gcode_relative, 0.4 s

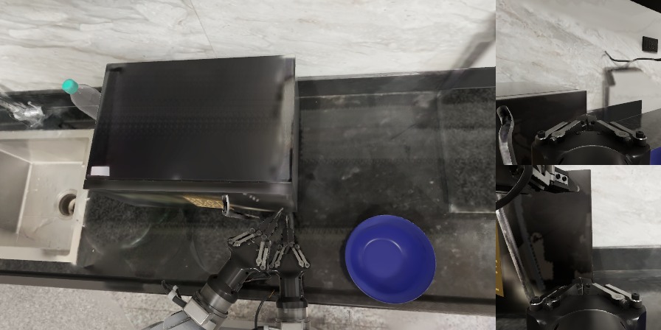R 573 -137 79, 100 7 0, 7 -100 -1, 0. L 572 -132 211, 82 -58 0, -58 -82 0, 0. Camera 476 -193 885, 27 18 -95, 5 -98 -17

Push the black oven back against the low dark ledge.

T1 G91 G1 X6.0 Y0.5 Z-0.4
T2 G91 G1 X5.9 Y-0.8 Z0.2
